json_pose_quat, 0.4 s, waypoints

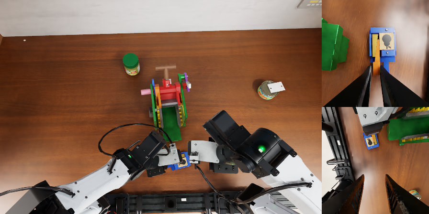R 146 -127 164, 9 12 -99, 99 -7 8, 45. L 150 19 19, 9 -48 -87, -98 -20 1, 18. Camera 67 31 785, 36 0 -93, -2 -100 -1
{"right": {"position": [0.146, -0.127, 0.164], "rotation": [0.012, -0.727, -0.682, -0.074], "gripper": 0.045}, "left": {"position": [0.150, 0.019, 0.019], "rotation": [0.164, 0.751, -0.610, 0.191], "gripper": 0.018}}

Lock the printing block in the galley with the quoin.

{"right": {"position": [0.158, -0.175, 0.217], "rotation": [-0.015, -0.800, -0.580, -0.154], "gripper": 0.046}, "left": {"position": [0.147, 0.027, 0.064], "rotation": [0.160, 0.785, -0.569, 0.188], "gripper": 0.017}}
